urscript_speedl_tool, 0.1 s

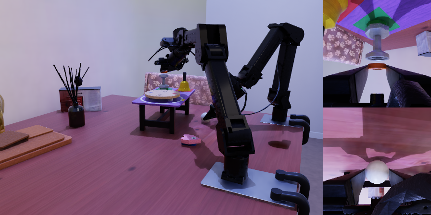R 194 337 1119, -67 71 22, -33 -1 -95, 43. L 15 153 1248, -42 59 69, -85 0 -53, 32. Camera 362, 0 25 97, 100 0 0

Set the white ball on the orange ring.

speedl(in_tool([0.002, 0.004, -0.005, 0.00, 0.00, 0.00]), a=5) # right
rq_move(255) # right
speedl(in_tool([0.012, 0.007, 0.009, 0.00, 0.00, 0.00]), a=5) # left
rq_move(255) # left
